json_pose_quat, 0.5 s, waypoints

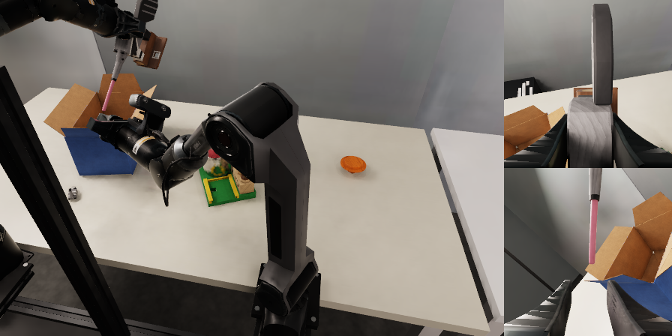R 231 114 237, 54 84 -2, 61 -41 -68, 32. L 399 120 371, 83 -17 -53, -20 -98 0, 34. Camera -316 -294 630, 75 15 -64, 20 -98 1
{"right": {"position": [0.231, 0.114, 0.237], "rotation": [0.538, -0.708, -0.087, -0.449], "gripper": 0.032}, "left": {"position": [0.399, 0.120, 0.371], "rotation": [0.047, 0.870, -0.088, 0.483], "gripper": 0.034}}

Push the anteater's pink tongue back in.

{"right": {"position": [0.259, 0.142, 0.240], "rotation": [0.540, -0.712, -0.078, -0.442], "gripper": 0.031}, "left": {"rotation": [0.046, 0.870, -0.088, 0.483], "gripper": 0.000}}
